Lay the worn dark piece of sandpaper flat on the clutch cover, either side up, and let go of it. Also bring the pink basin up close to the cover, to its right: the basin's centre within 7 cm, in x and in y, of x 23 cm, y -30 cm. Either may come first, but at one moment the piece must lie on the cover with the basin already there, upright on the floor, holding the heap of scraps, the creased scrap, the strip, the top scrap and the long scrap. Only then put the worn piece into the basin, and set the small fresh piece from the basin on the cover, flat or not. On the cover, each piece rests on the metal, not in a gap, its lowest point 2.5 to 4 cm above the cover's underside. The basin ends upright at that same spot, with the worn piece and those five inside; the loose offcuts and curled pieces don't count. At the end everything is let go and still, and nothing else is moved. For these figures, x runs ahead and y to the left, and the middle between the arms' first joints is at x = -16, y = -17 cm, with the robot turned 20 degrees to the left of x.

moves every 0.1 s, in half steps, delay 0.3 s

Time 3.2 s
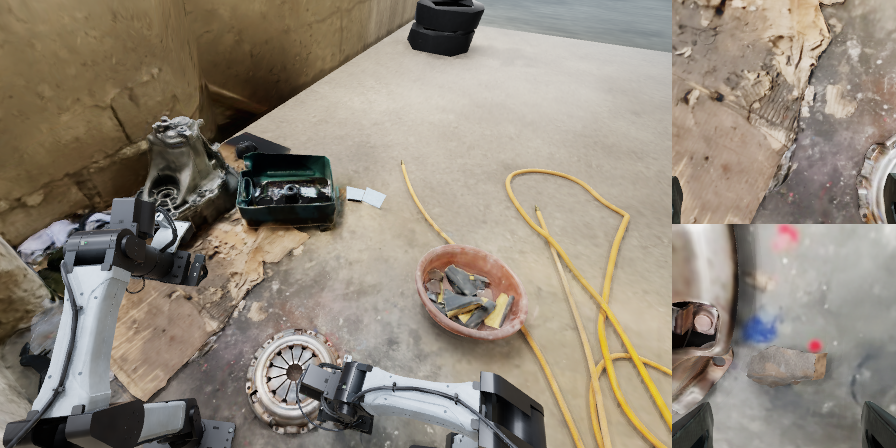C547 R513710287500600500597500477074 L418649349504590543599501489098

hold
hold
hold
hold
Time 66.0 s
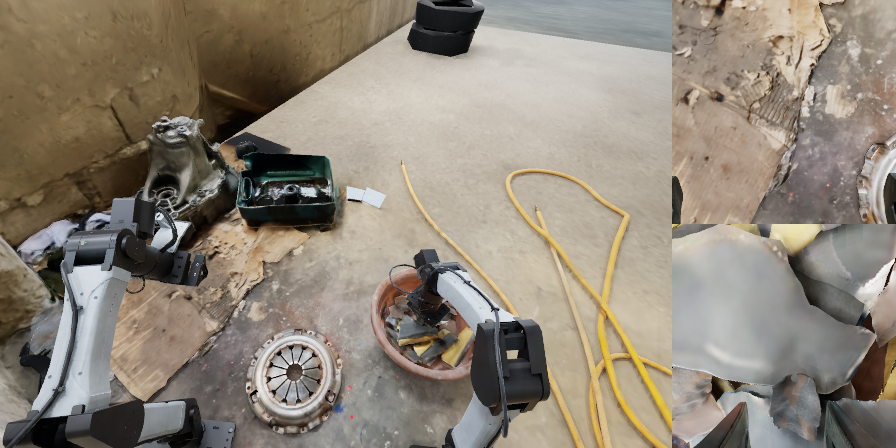C547 R572707349508599506562499421039 L418649349504590543599501489098

hold
hold
hold
hold
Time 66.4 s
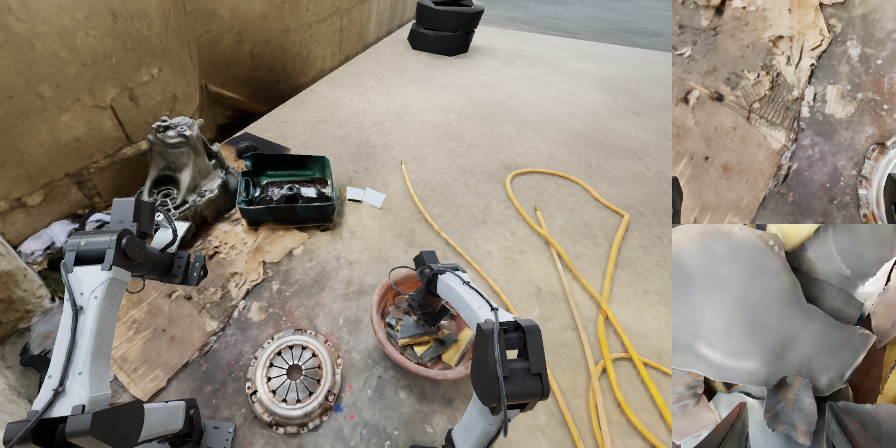C547 R572708348508600505563498422039 L418649349504590543599501489098

R500502500
R502506500
R502506500
R502504498
R500502500500500500495
R500500500500500500495
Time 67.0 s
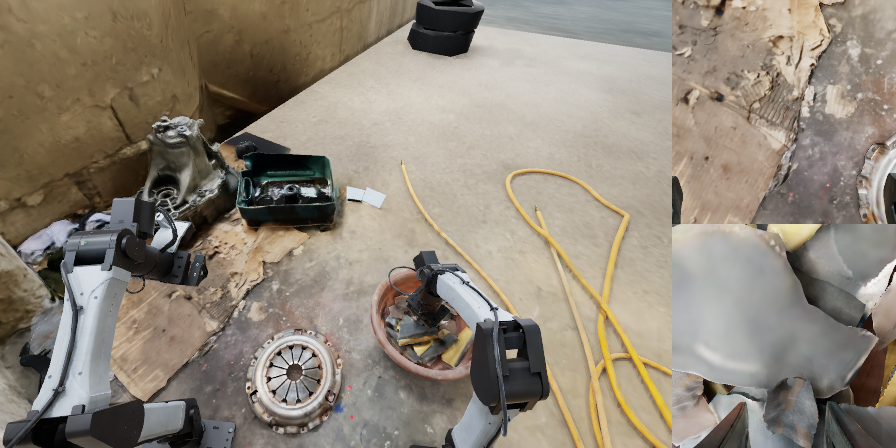C547 R572708348508600505563498423039 L418649349504590543599501489098

R500500500500500500495
R500500500500500500495
R500500500500500500495
R500500500500500500495
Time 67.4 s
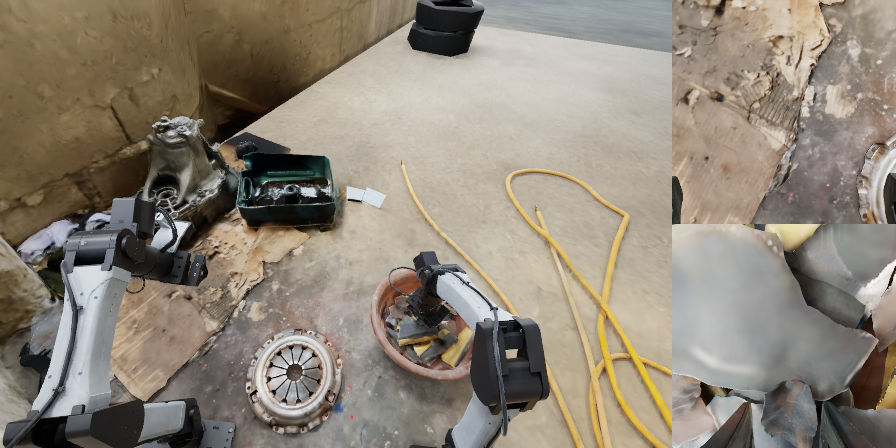C547 R572709348508600505563498422034 L418649349504590543599501489098

R500500500500500500495
R500500500500500500495
R500500500500500500495
R500500500500500500495
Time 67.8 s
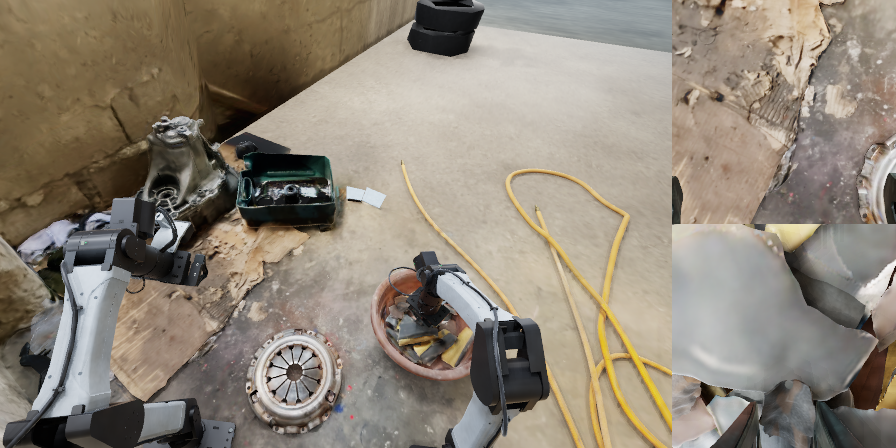C547 R572709348508600505563498422028 L418649349504590543599501489098

R500500500500500500495
R500500500500500500495
R500500500500500500508
hold
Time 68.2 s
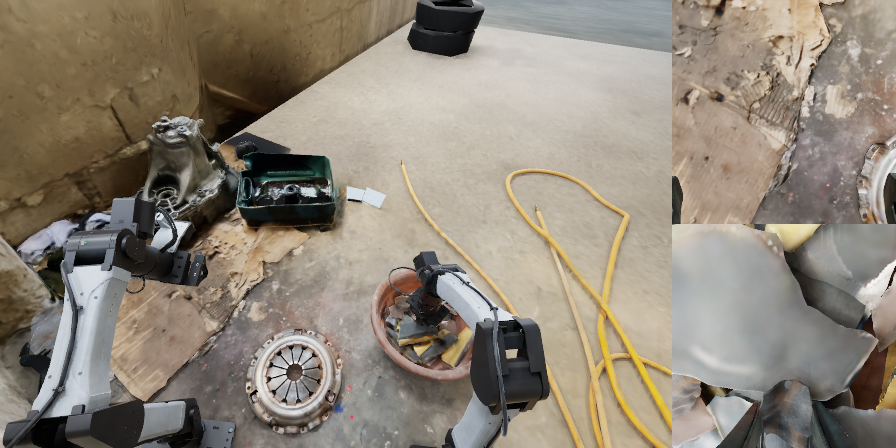C547 R572709348508600505563498422025 L418649349504590543599501489098

hold
hold
R498484498
R496468498
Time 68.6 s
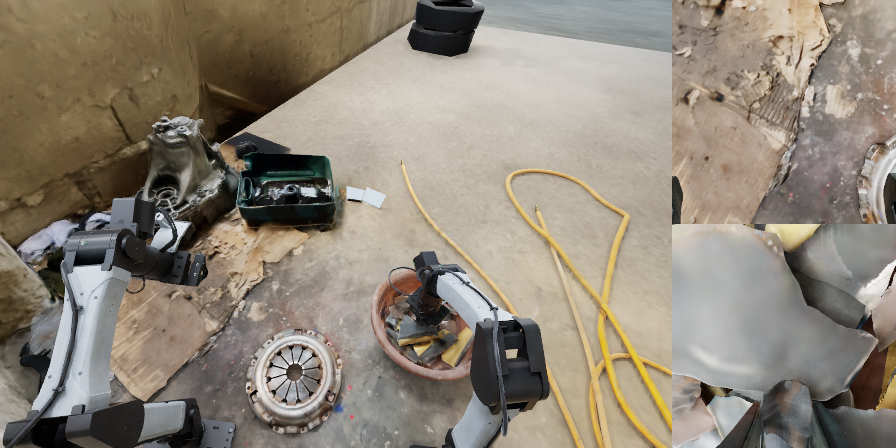C547 R572709348508600505563498422025 L418649349504590543599501489098

R477432490500488502500
R458396486502476504500
R418382468505462506500
R386378449507452507500
R360402429503446508500
R356426424501446508500
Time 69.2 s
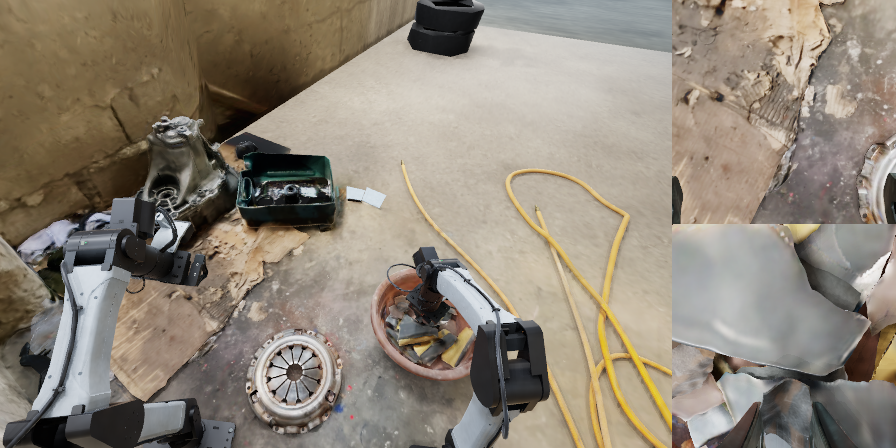C547 R569702348508600505567498426025 L418649349504590543599501489098

R354452424501448508500
R354466426501450508500
R353476432505452510500
R351482436507454511500
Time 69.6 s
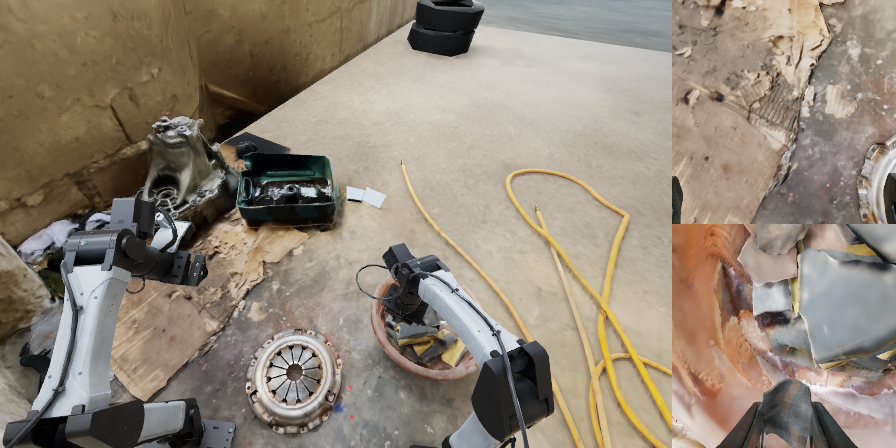C547 R547690339502600508586502449025 L418649349504590543599501489098

R351502440507456511500
R348516447505456512500
R357534456505460512500
R365542461505462514500
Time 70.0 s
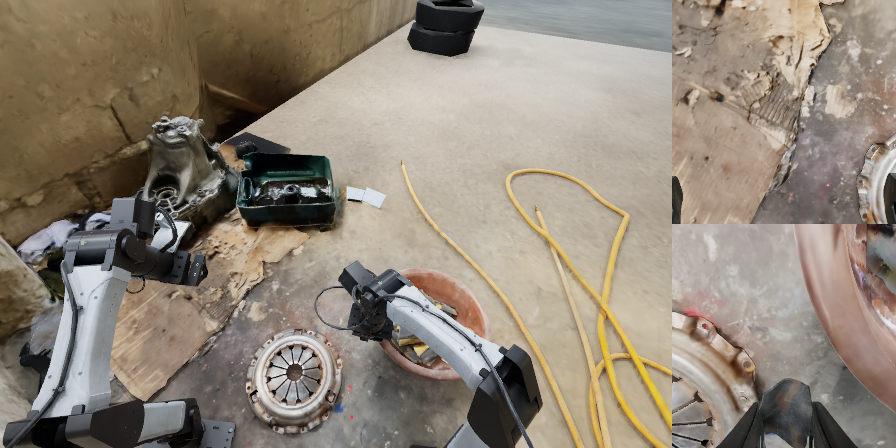C547 R523688327497600508597504478025 L418649349504590543599501489098

R387546471507466513500
R401548478508468515500
R429550489505474514500
R449552493505480510500
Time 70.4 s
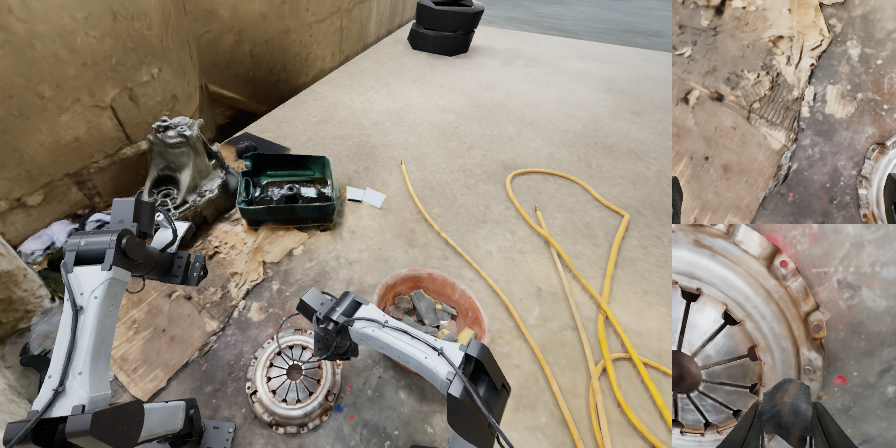C547 R503696318493600506600506501025 L418649349504590543599501489098

R466542497505488508500
R474530499505492508500
R480518498503494506500
R484514500503496506500
